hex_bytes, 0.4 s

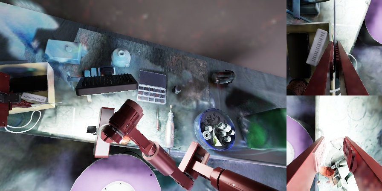R -45 636 72, -16 98 15, 5 -14 99, 27. L -302 546 140, 33 93 13, 21 6 -98, 2. Base. Head -20 72. Camera 744, 21 91 35, 97 -22 0

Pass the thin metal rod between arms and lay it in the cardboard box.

800800800800800800B9F2D25195C2824876717FFF800800800800800
